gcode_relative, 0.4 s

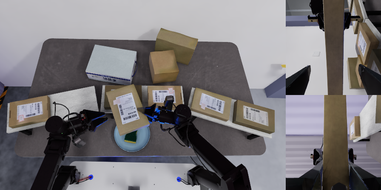R 262 -16 284, 20 98 0, -1 1 -100, 29. L 233 135 286, 33 -94 1, 0 0 -100, 72. Camera -13 0 1041, 42 -4 -91, 0 -100 4

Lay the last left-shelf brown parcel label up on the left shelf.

T1 G91 G1 X0.0 Y0.0 Z0.3 A0.0 B0.0 C0.0 S17.3
T2 G91 G1 X15.1 Y-40.4 Z-0.3 A-0.3 B0.1 C0.8 S70.9
